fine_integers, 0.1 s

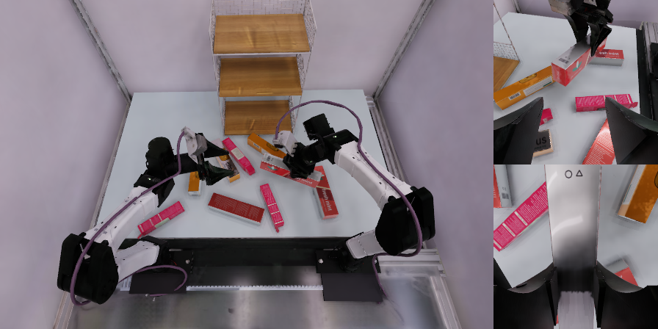R 271 -138 145, 18 53 -83, 94 -35 -2, 32. L 247 80 246, 25 -97 -5, -97 -25 1, 70. Camera -173 9 947, 50 1 -86, 0 -100 -2
27057,-13777,14538,-22268,-15393,-6754,3240,24734,8013,24582,14385,-11106,13545,6980

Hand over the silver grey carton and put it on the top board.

25720,-8604,16904,-17283,-17176,-7496,0,24742,8022,24582,14387,-11104,13547,6936
